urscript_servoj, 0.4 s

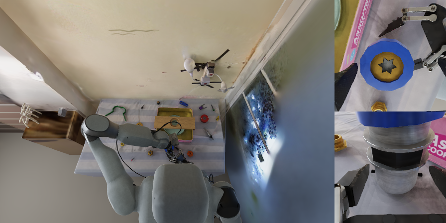R joints -97 70 11 111 -2 2 -17, 309 22 22, 68 65 -35, 69 -72 0, 79. L joints -47 -61 97 -124 -117 41 -24, 302 20 114, 5 -16 -99, -93 -37 2, 96. Camera 36 25 1293, 43 1 -90, 0 -100 -1
servoj([-1.6915, 1.2257, 0.1913, 1.9330, -0.0288, 0.0270, -0.3027]) # right
rq_move(54) # right
servoj([-0.8123, -1.0701, 1.6983, -2.1682, -2.0411, 0.7201, -0.4198]) # left
rq_move(11) # left

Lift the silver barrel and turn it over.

servoj([-1.6658, 1.2211, 0.1594, 1.9283, -0.0181, 0.0113, -0.2731]) # right
rq_move(52) # right
servoj([-1.0482, -1.3397, 1.9380, -2.0106, -1.0464, 0.4076, 0.5283]) # left
rq_move(12) # left
